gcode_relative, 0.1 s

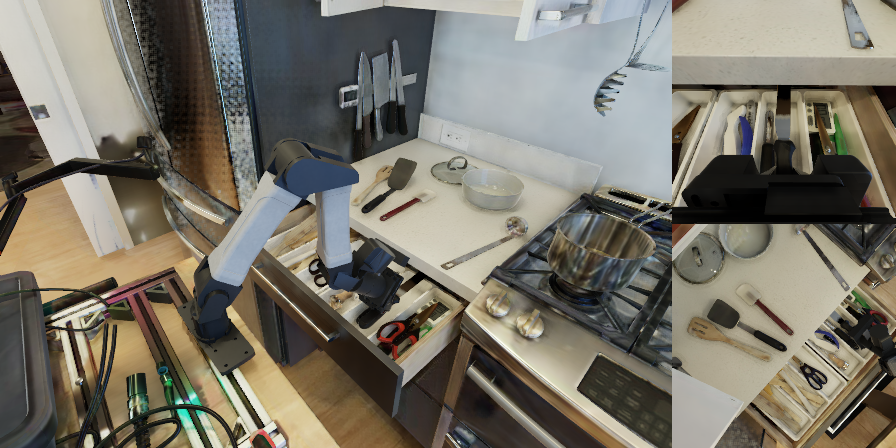R 388 -94 -107, 74 0 -67, 1 -100 1, 23. Camera -133 -518 601, 54 62 -57, 75 -66 -1

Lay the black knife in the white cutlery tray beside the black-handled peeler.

G91 G1 X0.1 Y0.0 Z0.5 A0.0 B0.0 C0.0 S0.0
